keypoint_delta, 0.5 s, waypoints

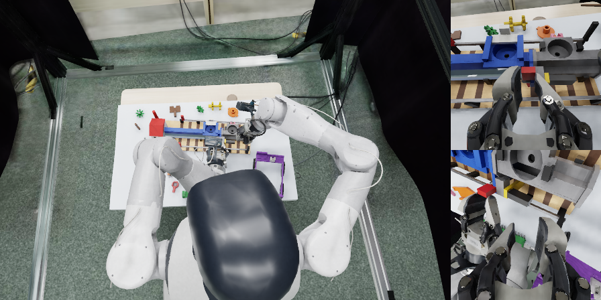R 66 1119 449, -44 89 -7, 89 45 11, 27. L -25 1148 447, 7 34 94, 100 -1 -8, 16. Camera 1235, 0 94 34, 100 0 0

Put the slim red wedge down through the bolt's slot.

R500500500496498500504502501 L500500499515500500485500502
